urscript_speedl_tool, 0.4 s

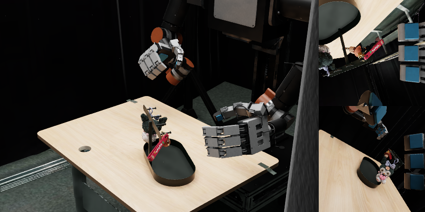R 47 676 1839, 37 47 -80, 91 0 41, 47, tips -101 -61 139, -107 -123 140, -80 -138 137, -52 -152 133. L 167 665 1295, -81 27 53, -45 30 -84, 42, tips -100 64 137, -103 121 138, -73 132 134, -44 143 128. Camera 917, 0 42 91, 100 0 0

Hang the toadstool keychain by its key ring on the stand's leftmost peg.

speedl(in_tool([0.000, 0.000, 0.000, 0.00, 0.00, 0.00]), a=5) # right
rq_move(166) # right
set_thumb([0.000, 0.000, 0.000]) # right
set_index([0.000, 0.000, 0.000]) # right
set_middle([0.000, 0.000, 0.000]) # right
set_ring([0.000, 0.000, 0.000]) # right
speedl(in_tool([0.004, -0.008, -0.005, -0.02, -0.01, -0.01]), a=5) # left
rq_move(177) # left
set_thumb([0.000, 0.000, 0.000]) # left
set_index([0.000, 0.000, 0.000]) # left
set_middle([0.000, 0.000, 0.000]) # left
set_ring([0.000, 0.000, 0.000]) # left
